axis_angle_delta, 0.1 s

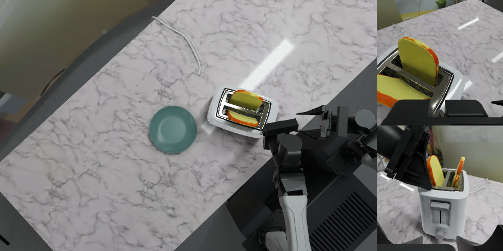R 233 -124 140, 75 64 -17, 65 -76 -1, 56. L 301 -27 181, 66 -44 -61, -55 -83 0, 0. Camera 433 193 1320, 5 -3 -100, -70 -72 -1

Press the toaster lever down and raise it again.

right position: 1.7 2.0 0.2; rotation: -0.04 0.01 -1.00 8.8; gripper: 5.9
left position: -0.2 0.2 -0.7; rotation: 0.68 0.73 0.05 1.6
